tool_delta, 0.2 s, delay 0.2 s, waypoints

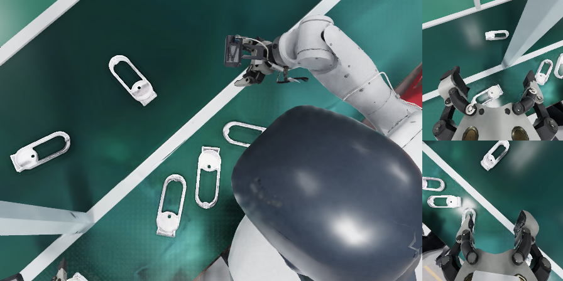R 67 1174 409, -65 76 4, 7 0 100, 92. L -387 1110 -86, -31 57 76, 92 -2 39, 121. Camera 1370, 0 98 18, 100 0 0

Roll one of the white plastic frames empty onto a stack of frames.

R512398551525482465499
